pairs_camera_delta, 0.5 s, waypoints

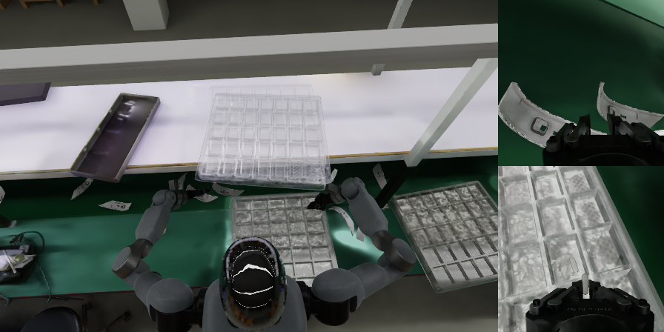R 309 215 1496, -51 38 77, 21 -81 55, 9. L -230 136 1584, 55 -8 83, 81 -18 -56, 24. Camera 1429, -2 -56 -83

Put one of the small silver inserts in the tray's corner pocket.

R: position x=-203 y=-15 z=+11 rotation rx=+1.9 ry=+3.1 rz=+13.2 grip=-9 | L: position x=+0 y=+0 z=+0 rotation rx=+0.0 ry=+0.1 rz=+0.0 grip=-1
